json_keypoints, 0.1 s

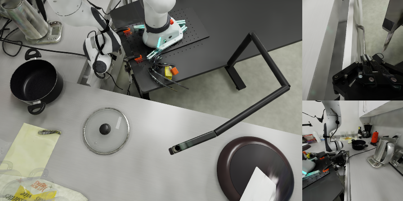R -112 -278 -71, -68 19 -71, 53 79 -31, 5. Camera 639 -290 1005, -30 13 -95, 38 92 0
{"arm": {"points": [-29.8, -300.4, 13.7, -118.6, -287.8, -67.0, -105.3, -268.3, -74.8]}}

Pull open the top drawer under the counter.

{"arm": {"points": [-17.7, -278.8, 14.0, -95.1, -255.7, -75.3, -83.4, -239.8, -79.1]}}
